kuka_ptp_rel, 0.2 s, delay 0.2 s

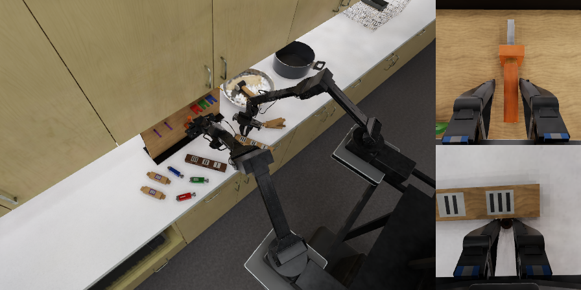R joints 14 59 -16 -155 -53 71, 473 -118 16, -10 32 -94, 96 26 -1, 15. L joints -22 53 -23 43 18 128, 656 72 150, 73 -8 -68, 11 99 1, 31. Camera 85 525 1132, 35 -39 -86, -75 -67 0

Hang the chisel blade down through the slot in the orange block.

R: PTP_REL {A1 -0.07, A2 -1.92, A3 0.85, A4 -0.35, A5 -0.94, A6 0.41}
R: GRIP(2.1)
L: PTP_REL {A1 -0.38, A2 -2.80, A3 3.90, A4 3.10, A5 -0.52, A6 -3.44}
L: GRIP(31.1)
